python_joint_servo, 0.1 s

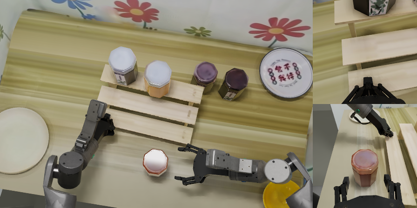R joints 3 43 -37 -106 15 6 51, 260 2 130, -2 91 -42, 100 2 1, 72. L joints 28 9 -4 -118 -2 42 -13, 377 242 53, 73 -13 -67, -18 -98 0, 0. Camera 169 56 1042, 26 4 -96, 16 -99 0
right.servo_j([0.046, 0.750, -0.649, -1.850, 0.261, 0.104, 0.896])
right.gripper.move(0.072)
left.servo_j([0.484, 0.157, -0.070, -2.064, -0.034, 0.733, -0.224])
left.gripper.move(0.000)

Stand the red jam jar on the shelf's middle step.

right.servo_j([0.036, 0.755, -0.651, -1.852, 0.259, 0.099, 0.894])
